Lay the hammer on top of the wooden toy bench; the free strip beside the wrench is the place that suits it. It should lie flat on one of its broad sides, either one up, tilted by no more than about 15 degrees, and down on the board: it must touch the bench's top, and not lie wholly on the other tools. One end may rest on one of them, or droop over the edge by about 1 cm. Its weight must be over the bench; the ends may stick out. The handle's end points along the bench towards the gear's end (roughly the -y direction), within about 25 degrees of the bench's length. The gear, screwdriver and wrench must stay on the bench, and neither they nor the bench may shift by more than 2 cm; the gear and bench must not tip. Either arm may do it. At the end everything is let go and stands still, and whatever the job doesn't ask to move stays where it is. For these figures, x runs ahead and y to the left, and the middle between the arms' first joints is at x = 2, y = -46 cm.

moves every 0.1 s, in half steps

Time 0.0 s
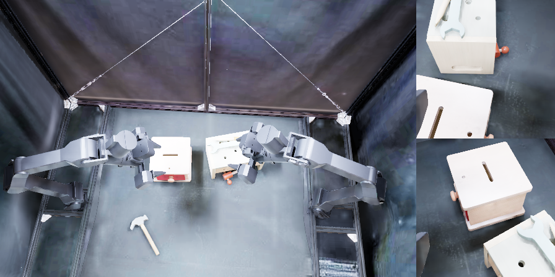C567 R523754353427564523531501595086 L467759347574566516521500402085

L489514489503510503500
L476528476506520506500
L463546461509536508500
L454556449510544510500
L452564447511548511493
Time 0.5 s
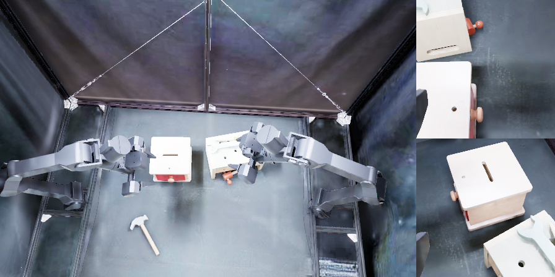C567 R523754353427564523531501595086 L459769339571570501495506400083

L452564447511548511493
L453568448510548510495
L456570448511548508500
L457570449513546510495
L459570448511548511500
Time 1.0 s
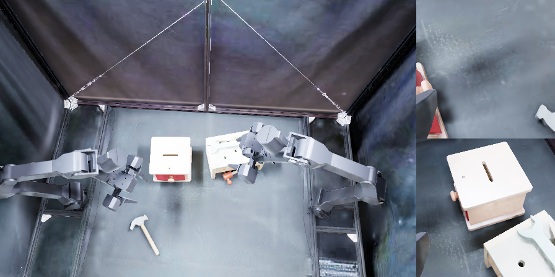C567 R523754353427564523531501595086 L447786327561577479455512412074

L459572451511548511500
L460574449511548511500
L461574451511546511495
L464574454511546511495
L471560463509538508500
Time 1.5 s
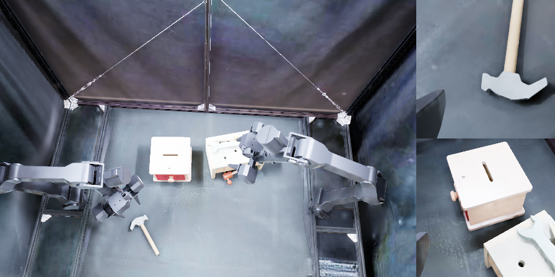C567 R523754353427564523531501595086 L437804315541584466422513439066

L479548473507528507500
L489522486503514503500
L497508494
hold
hold
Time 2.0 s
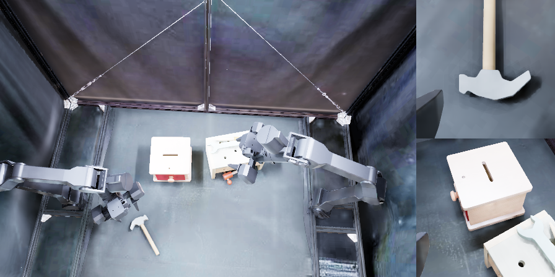C567 R523754353427564523531501595086 L435808312536586464416513446067

hold
hold
L515520487500500500488
L532540473500502500488
L544562464499502499478
L548572463499500499490
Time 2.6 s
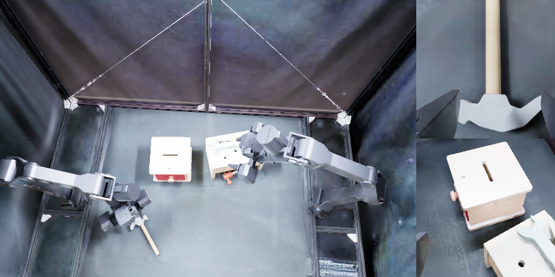C567 R523754353427564523531501595086 L441817307536586463416513448038

L537564471500500500483
L524550481
L513536490500500500494
L507524493500500500506
L503512497500500500470
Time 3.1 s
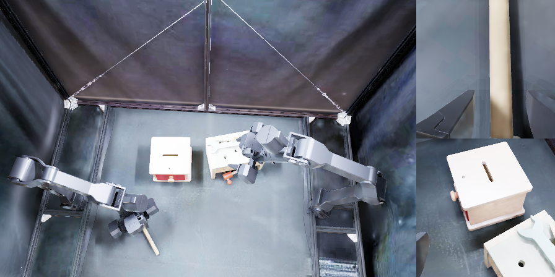C567 R523754353427564523531501595086 L446827303536586463416513448023

L503504500500500500470
L501500501500500500484
L500500500500500500491
L500500500500500500491
L499500501501500501491
hold
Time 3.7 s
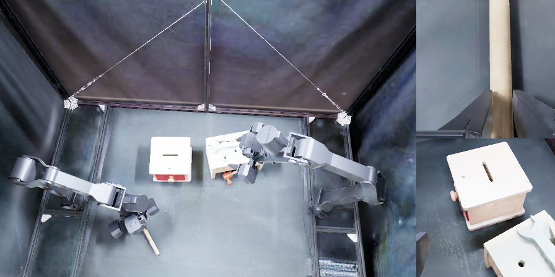C567 R523754353427564523531501595086 L446827303536586463416513448010

hold
hold
hold
L500476500
L501452501
L511416506500490497491
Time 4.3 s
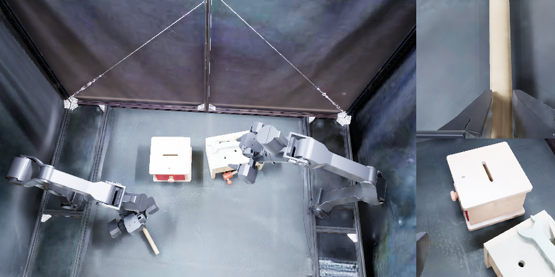C567 R523754353427564523531501595086 L446821304536586464416513447010

L516398510499482496491
L523398517497472497491
L527408524499464499491
L534418531499462499491
L543424536500462497491
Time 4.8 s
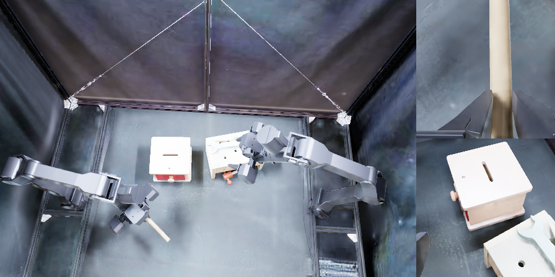C567 R523754353427564523531501595086 L454799309546585475433514427010

L551432542499462496491
L557438545497462497491
L561450552499460499491
L563458553499462499491
L567468557499462499491
